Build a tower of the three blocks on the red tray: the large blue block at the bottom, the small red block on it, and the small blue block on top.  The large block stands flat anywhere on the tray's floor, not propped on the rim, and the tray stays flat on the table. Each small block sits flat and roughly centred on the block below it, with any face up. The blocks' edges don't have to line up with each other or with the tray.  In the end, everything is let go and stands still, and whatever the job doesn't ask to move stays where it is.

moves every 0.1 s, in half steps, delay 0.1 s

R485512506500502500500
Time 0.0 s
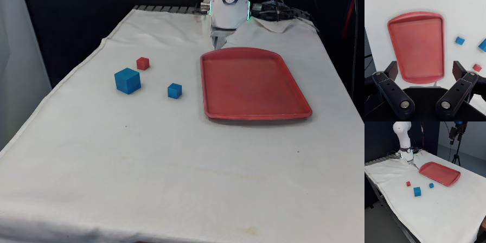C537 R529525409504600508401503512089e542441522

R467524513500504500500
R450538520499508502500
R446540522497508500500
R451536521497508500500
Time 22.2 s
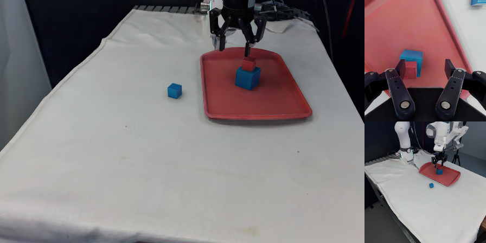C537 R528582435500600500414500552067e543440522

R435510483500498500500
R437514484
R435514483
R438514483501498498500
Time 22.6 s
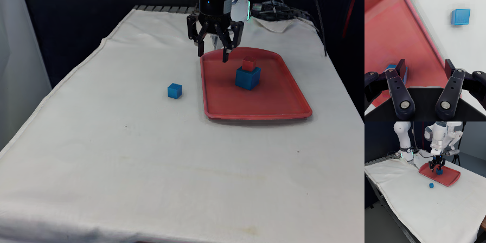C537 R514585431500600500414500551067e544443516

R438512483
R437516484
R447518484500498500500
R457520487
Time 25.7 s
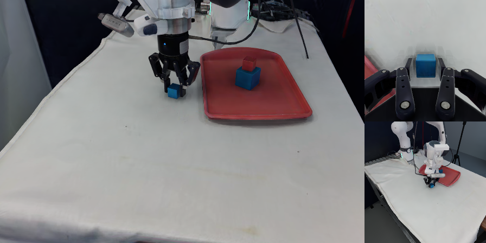C537 R491605425500600500413500549039e541459492

R502500501500500500466
R502482501500500500471
R502466501500500500471
R500458503500500500471
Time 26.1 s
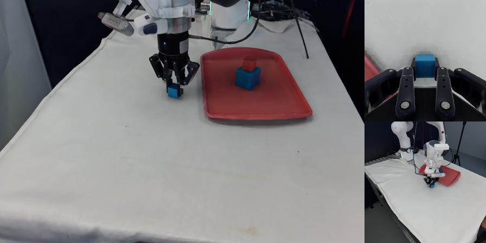C537 R491604425500600500413500549030e541458493

R499466504
R498486506
R500496503
hold
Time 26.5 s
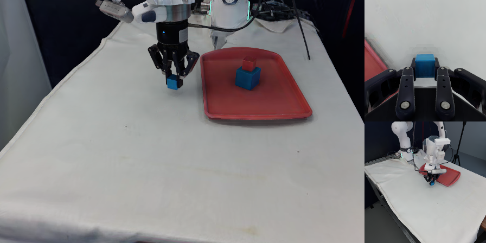C537 R491598425500600500413500549030e541455497

hold
hold
hold
hold
hold
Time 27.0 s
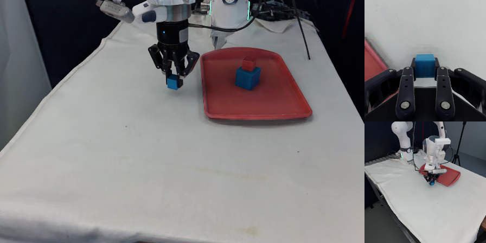C537 R491598425500600500413500549030e541455497

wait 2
R502480501
R504458501
R513438503
R518436506
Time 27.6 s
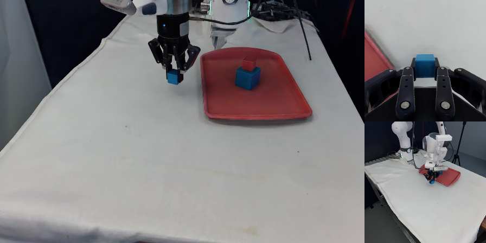C537 R491593425500600500413500549030e541452501

R531446511502502501490
R543454513
R557468514
R563478516
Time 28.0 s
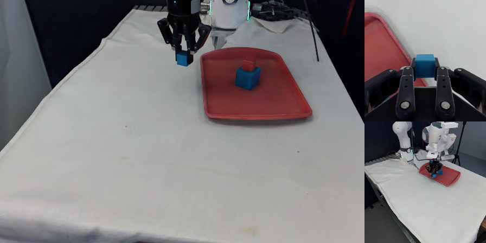C537 R499581427500600500413500550030e542445511

R559486518500502500490
R560488513
R560490513
R562494515
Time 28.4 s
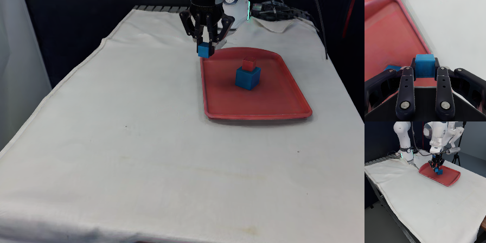C537 R513578431500600501414500550030e541441520

R563494516500502500490
R565492514
R561492512
R560500513
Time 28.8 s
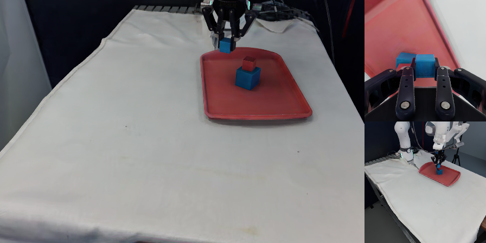C537 R527577434501600501414500551030e541439526

R553508513
R546508510497502500490
R538504506
R520500503
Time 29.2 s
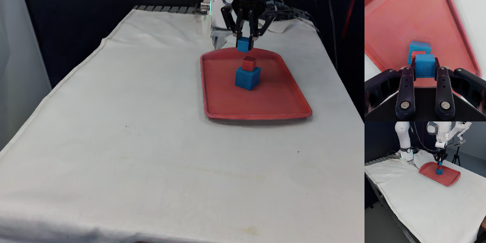C537 R538578437500600501414500552030e541439528

R510510500
R504518498
R507524498
R507518498
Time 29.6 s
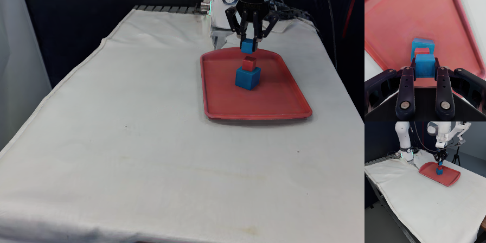C537 R540580437500600500415500552030e542439527

R505514496
R504512498
R505516496
R505514496
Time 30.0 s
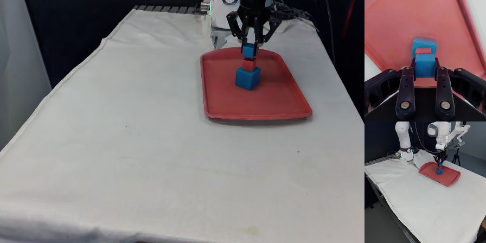C537 R541583438500600500415500552030e544440525

R502508497
hold
hold
hold
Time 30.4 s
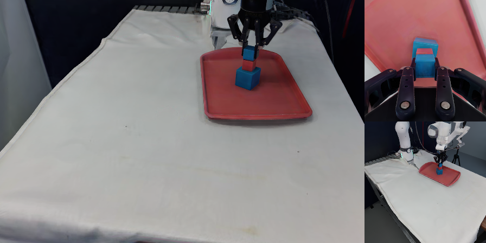C537 R541584438500600500414500552030e545440524

hold
hold
hold
hold
R501500498500500500537
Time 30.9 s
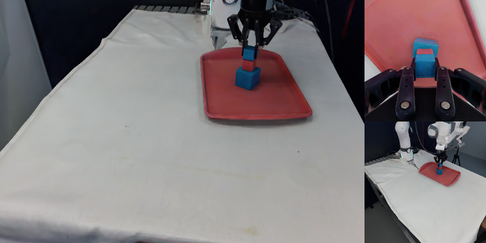C537 R541584437500600500414500552030e545440524

R501500498500500500537
R500500500502500501537
R500500500502500501528
R500482500500500500519
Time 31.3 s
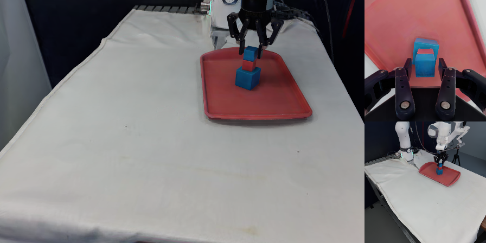C537 R541584437500600500414500552052e544440524

R500462500500500500510
R500428503
R498410503
R498416503
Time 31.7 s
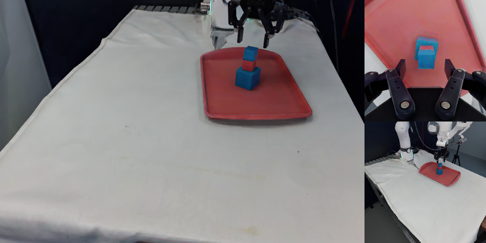C537 R542574437501600500414501552067e540438530

R496434505
R499470504
R500492503
R500504503
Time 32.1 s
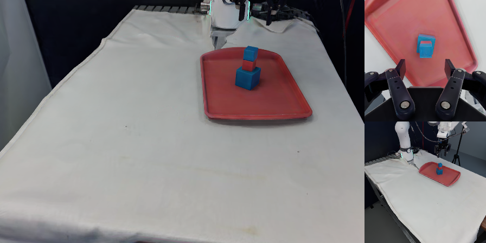C537 R541563437501600500414501552067e533437539

hold
hold
hold
hold
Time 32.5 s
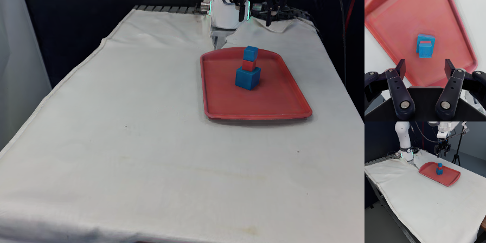C537 R541563437500600500414500552067e534437539

hold
hold
hold
hold
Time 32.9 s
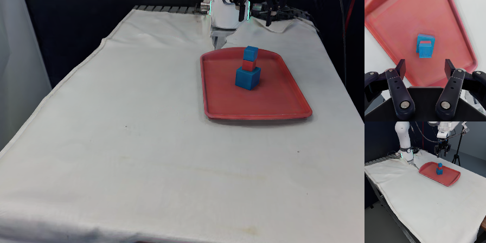C537 R541563437500600500414500552067e534437539

hold
hold
hold
hold
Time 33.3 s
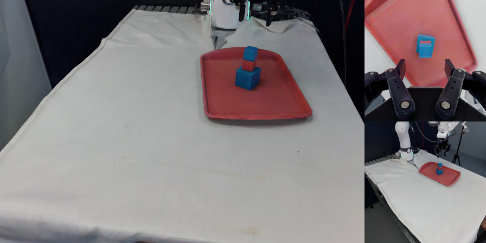C537 R541563437500600500414500552067e533437539

hold
hold
hold
hold
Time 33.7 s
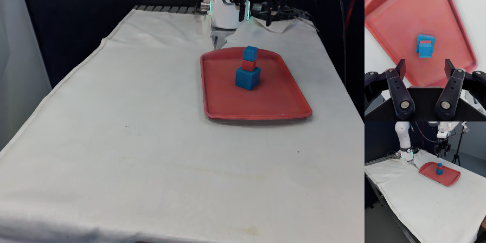C537 R541563437500600500414500552067e533437539

done
